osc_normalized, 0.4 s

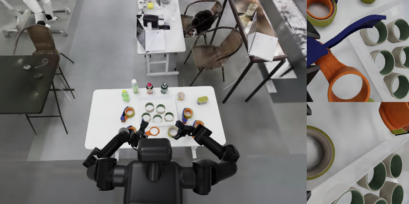R 420 -146 52, 23 66 -71, 95 -33 0, 106. L 349 101 137, 44 -13 -89, -39 -92 -6, 44. Camera -100 -17 1474, 49 3 -87, 3 -100 -2

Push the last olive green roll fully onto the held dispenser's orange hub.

[0.022, 0.061, -0.167, 0.000, 0.000, 0.000, -0.92, 0.000, 0.000, 0.000, 0.000, 0.000, 0.000, 1.00]
